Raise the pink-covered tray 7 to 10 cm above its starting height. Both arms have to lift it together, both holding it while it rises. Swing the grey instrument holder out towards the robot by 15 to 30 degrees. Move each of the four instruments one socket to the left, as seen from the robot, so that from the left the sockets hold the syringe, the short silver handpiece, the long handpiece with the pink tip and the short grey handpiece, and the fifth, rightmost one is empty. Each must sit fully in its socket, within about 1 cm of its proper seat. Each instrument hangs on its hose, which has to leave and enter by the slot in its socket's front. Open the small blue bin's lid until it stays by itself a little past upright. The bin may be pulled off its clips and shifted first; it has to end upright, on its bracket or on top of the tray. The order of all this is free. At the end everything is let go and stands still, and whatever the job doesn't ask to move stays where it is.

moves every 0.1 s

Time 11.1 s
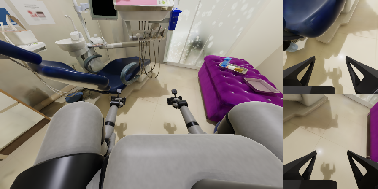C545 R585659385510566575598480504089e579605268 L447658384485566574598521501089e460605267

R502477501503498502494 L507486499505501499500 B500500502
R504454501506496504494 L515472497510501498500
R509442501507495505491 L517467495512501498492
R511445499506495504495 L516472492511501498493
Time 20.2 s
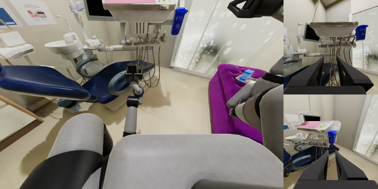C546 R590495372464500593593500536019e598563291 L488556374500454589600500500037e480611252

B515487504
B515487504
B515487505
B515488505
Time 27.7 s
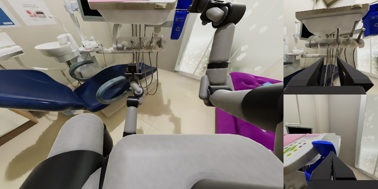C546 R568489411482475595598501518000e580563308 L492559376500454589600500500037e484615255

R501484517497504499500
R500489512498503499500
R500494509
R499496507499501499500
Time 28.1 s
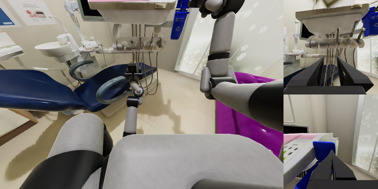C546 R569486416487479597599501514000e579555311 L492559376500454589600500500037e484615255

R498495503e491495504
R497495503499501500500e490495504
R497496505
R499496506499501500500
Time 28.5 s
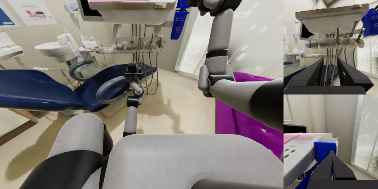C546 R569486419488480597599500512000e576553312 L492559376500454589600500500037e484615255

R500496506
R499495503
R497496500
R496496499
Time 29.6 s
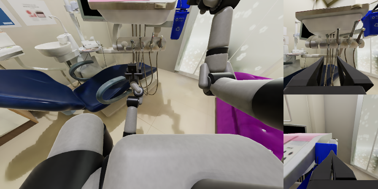C546 R569484420489480597599500511000e576552312 L492559376500454589600500500037e484614256

hold
R500501500499500500514e500499500 Le494500501
R500501485499501500508 L500492509503496497500
R501501470499501500506 L500483518506492494500
R502501475 L501483515505494494500
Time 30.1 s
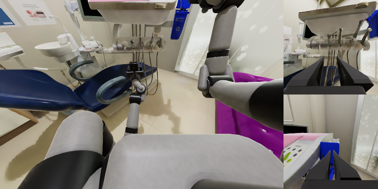C546 R567483412489480597599500512007e577555312 L492556381492451587600495507037e486613261

R509508478 L499480512505494495500
R510513472497500500500 L499481516505492494500
R508509473 L500484515504494495500
R511510474497499499500e500516496 L499482513505495495495e529488518
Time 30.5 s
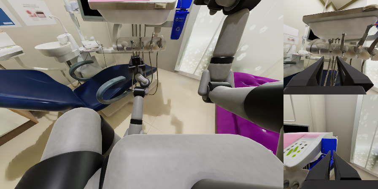C546 R570486402488482598599499512007e579561310 L493550386481446582598488515036e492609270

R511515471496497499500e501518494 L498483513505493495495e535485517
R512516468497496500500 L498485517504493494500
R509517468496495500500 L496488515503494495500
R512517468496496500500 L495487514503495496500e522483516
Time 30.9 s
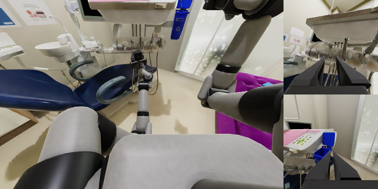C546 R574490389482486597598500518007e580567307 L492544392471444578596481522032e501603277

R510515470497496499500 L496485511503496497500e524483514
R506512481497497499500 L497492508502498497500
R505510485497498499505 L497497506
R505509484498498499505e514505491 L497498506
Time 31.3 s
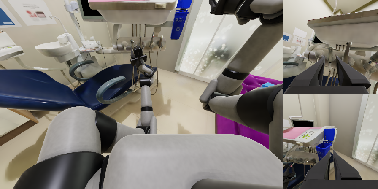C546 R576494381477489597597500523009e583570305 L491542395467443575594477525032e507599281

R506508483e516506490 L497495505
R508509488498500499500 L498496505
R506507490 L499498504
R504506491 L499498503
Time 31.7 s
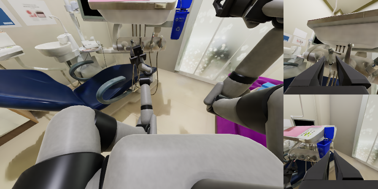C546 R579496376477490597597500523011e587572302 L490540396467443575594477525032e507598282

R501506492498498499500 L499498503
R502505492e511501493 L499499504
R503505492e512502492 L499499504
R506505494 L499498503
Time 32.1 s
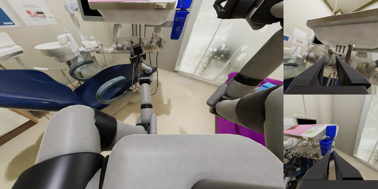C546 R578497373474492596597500526011e590572300 L490539397467443575594478525032e507597283

R505504497 L499498501
R502502498
R501501498
R501501498
R502501498
R502501498
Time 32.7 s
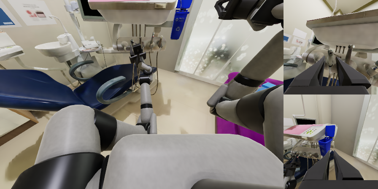C546 R579497373475492596597500525011e590573300 L490539397467443575594478525032e507597283

R501502499
hold
hold
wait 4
L498497506
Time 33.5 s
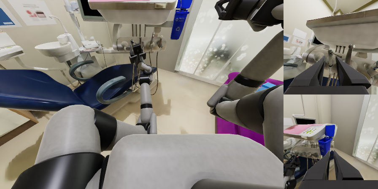C546 R579498373475492596597500525011e590573300 L490539398467443575594478525032e507597284

L496492511
L496488513
L497486512
L499492507500501500469
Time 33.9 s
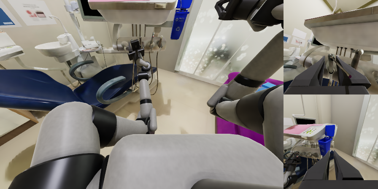C546 R579498373475492596597500525011e590573300 L488535403467443575594478525025e507593288

L501497502500501500469
L501501500500500500484
L502501500500500500484
L501501500500500500484
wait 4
L501496495499499502490
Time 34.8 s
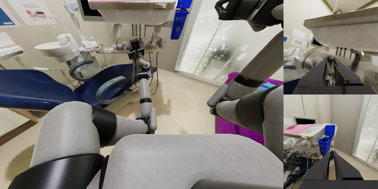C546 R579498373475492597597500525011e590573300 L488535403467443575594478524018e507593288

L501490490498498503490
L500480483500498502490
L499476481
L497473480
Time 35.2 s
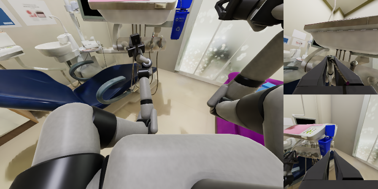C546 R579498373475492597597500525011e590573300 L488529398467445577595481526018e508594286

L497467477
L497462474503499500490
L498470477
L498482475e494507494
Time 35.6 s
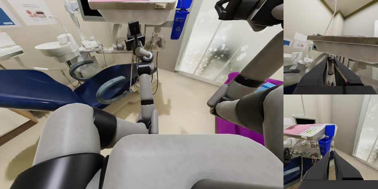C546 R579498373475492597597500525011e590573300 L488516389467443576594480526018e508595285

L498488471e494511489
L498497473
L497501476
L495501482
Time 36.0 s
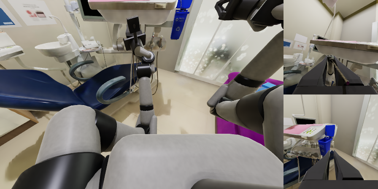C546 R579498373475492597597500525011e590573300 L488514380468443576595480525018e507598281

L492500487
L483501493500500501490e504503494
L478500497501502502490e504502496
L481500499
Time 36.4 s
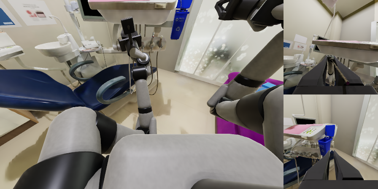C546 R579498373475492597597500525011e590573300 L482515378470443576595483525018e507600279

L483499498
L487497498501502500490
L484497498
L487497498
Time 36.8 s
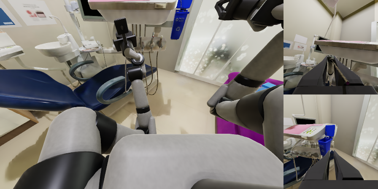C546 R579498373475492597597500525011e590573300 L478515378471443577596483524018e507600279

L490498499
L492497498501501500490e491503503
L492497499e490503503
L493495499
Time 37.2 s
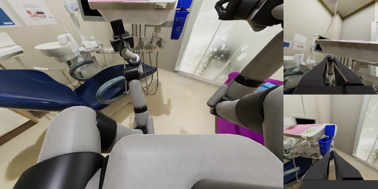C546 R579498373475492597597500525011e590573300 L475516379471443577596483523018e505600280

L493495499
L495495499
L497496499
L499495498e494501502
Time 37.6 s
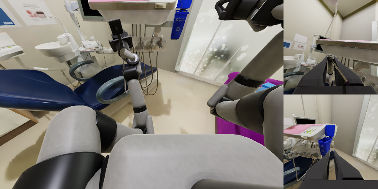C546 R579498373475492597597500525011e590573300 L473516380471443577596483523018e505600280

L499496498e494502502
L499496497
L497497497
L497497497
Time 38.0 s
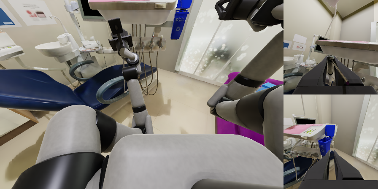C546 R579498373475492597597500525011e590573300 L473515380472442577596483522018e504600281

L498498498
hold
hold
hold
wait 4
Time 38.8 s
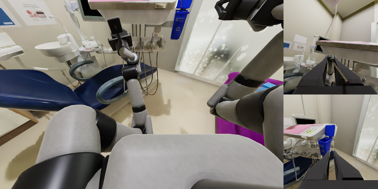C546 R579498373475492597597500525011e590573300 L473514379472442577596483522018e503600281

L499501510
L498502520500500501490
L502503528
L505500528
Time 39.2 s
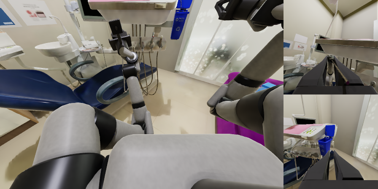C546 R579498373475492597597500525011e590573300 L471516387471443577596484524018e503598285

L506501524e491493514
L505505520e489497510
L502512514
L502519513
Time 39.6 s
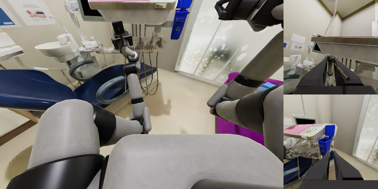C546 R579498373475492597597500525011e590573300 L473517393472441576596483522018e501596289

L501523513
L500523513
L499523513
L499524513
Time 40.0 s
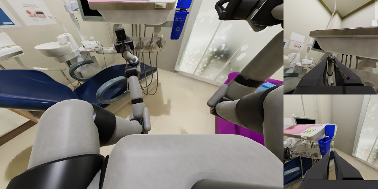C546 R579498373475492597597500525011e590573300 L473524398473441576596484521018e501596289

L499518508
L500514507
L500513508
L500515510
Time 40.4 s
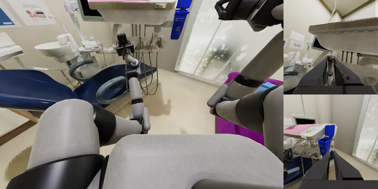C546 R579498373475492597597500525011e590573300 L473529401473442576596484522018e500596289

L500510506
L501507504
L502506504
L501508506
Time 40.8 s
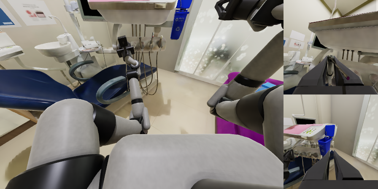C546 R579498373475492597597500525011e590573300 L473532403472442577596484522018e500595289

L501508505
L501507504
L501507504
L501506503
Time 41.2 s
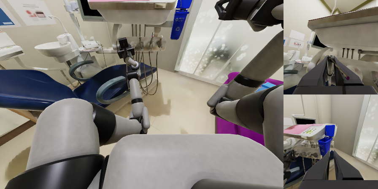C546 R579498373475492597597500525011e590573300 L473534404473442577596484522018e500595290

L501503502
L500503501
L501502501
L500502501
L501502501
L501502501
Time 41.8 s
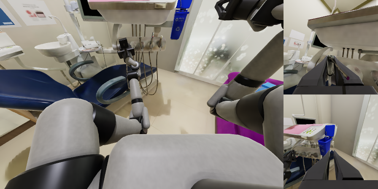C546 R579498373475492597597500525011e590573300 L473534405473442577596484522018e500595290

hold
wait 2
L500501500500500500514
L500501500500500500514
L500501500500500500512
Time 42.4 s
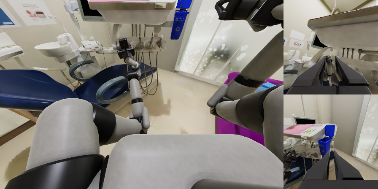C546 R579498373475492597597500525011e590573300 L473534404472442577596484522028e500595290

hold
hold
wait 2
L503509491
L507518481
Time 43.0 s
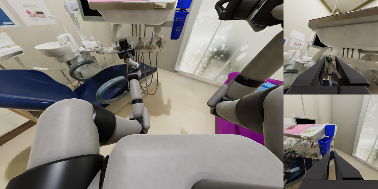C546 R579498373475492597597500525011e590573300 L474535402472441576596483522029e500596288

L512521477
L514522480498501500500
L524512484498503499500
L532505487498504497500
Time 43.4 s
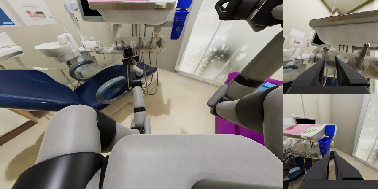C546 R579498373475492597597500525011e590573300 L482541395474443578596482519029e501602280

L526503492498504498500e513502488
L524502493497503498500e514500489
L528502493497504497500
L530498493498504497500
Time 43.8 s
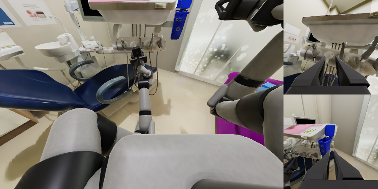C546 R579498373475492597597500525011e590573300 L495541392477446581597479514029e505602276

L521500496498502497500
L519500497498502498500
L519500499498503499500
L514501500498502499500e511497496
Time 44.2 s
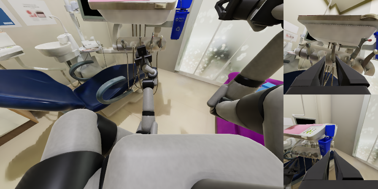C546 R579498373475492597597500525011e590573300 L501541391477448582597477512029e507602276

L509502500e511497496
L504496508
L500491516
L500491512
